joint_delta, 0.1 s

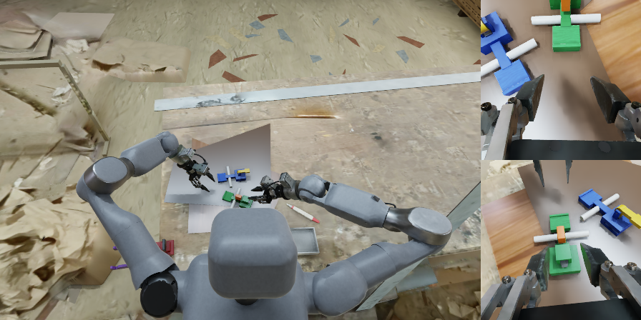R joints 46 24 -90 120 76 -23 -16, 426 -42 108, 26 70 -67, 94 -34 0, 40. L joints 126 55 -65 -75 -66 -23 63, 492 144 65, -19 -58 -79, -92 38 -5, 56. Camera -113 31 1141, 57 -2 -82, 0 -100 2

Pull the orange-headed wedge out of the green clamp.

R503500497500500500500501 L516500491506474500509501
